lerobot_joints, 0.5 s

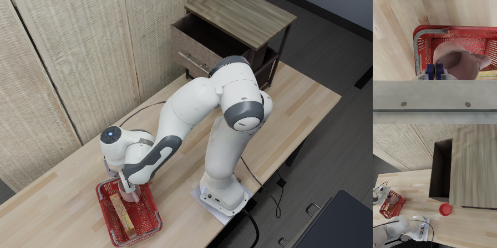R joints 34 -16 20 -159 9 144 21, 232 297 202, 1 -1 -100, -94 33 -1, 5. Camera -330 514 1315, 42 -41 -81, -70 -71 0
{"j1.pos": 33.6, "j2.pos": -16.2, "j3.pos": 20.1, "j4.pos": -159.3, "j5.pos": 8.8, "j6.pos": 143.8, "j7.pos": 20.6, "grip.pos": 6}

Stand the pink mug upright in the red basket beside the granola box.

{"j1.pos": 31.0, "j2.pos": -2.1, "j3.pos": 21.8, "j4.pos": -159.9, "j5.pos": 1.8, "j6.pos": 157.9, "j7.pos": 25.9, "grip.pos": 0}
